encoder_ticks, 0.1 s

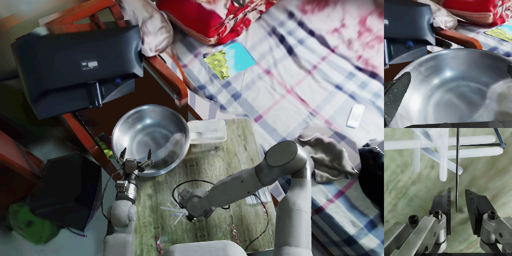R joints 22 74 -101 107 132 -26 46, 278 -11 30, 1 0 -100, 73 -68 0, 19. L joints 77 -78 -30 -114 -12 22 4, 540 215 228, 95 -13 -28, -13 -99 3, 100. Camera 75 16 1336, 44 -3 -90, -6 -100 0
2293,2885,903,3270,3554,1756,2572,19,2927,1159,1705,747,1906,2299,2088,100

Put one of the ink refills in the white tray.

2284,2888,899,3262,3547,1759,2568,19,2927,1159,1705,747,1906,2299,2088,100
